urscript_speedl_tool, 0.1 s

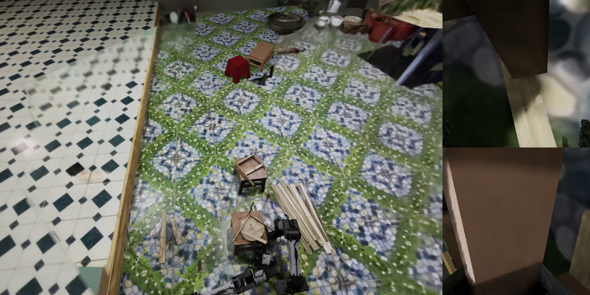R 326 1792 386, -75 62 -22, 64 77 -1, 35. L 332 1837 259, 10 74 67, 99 1 -16, 93. Camera 1897, 0 81 59, 100 0 0

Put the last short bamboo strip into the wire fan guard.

speedl(in_tool([0.000, 0.000, 0.000, 0.00, 0.00, 0.00]), a=5) # right
rq_move(255) # right
speedl(in_tool([-0.044, 0.006, 0.052, -0.02, 0.01, -0.02]), a=5) # left
rq_move(1) # left
